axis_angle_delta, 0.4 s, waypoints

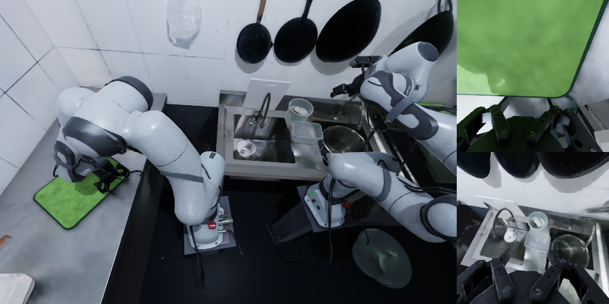R 348 -366 725, 50 -1 -87, -1 -100 1, 88. L 200 711 326, -24 -23 -94, 75 -67 -2, 88. Camera -259 311 1274, 53 -16 -83, -17 -98 8

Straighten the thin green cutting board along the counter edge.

left position: 4.2 1.8 0.0; rotation: -0.26 -0.12 0.96 6.4
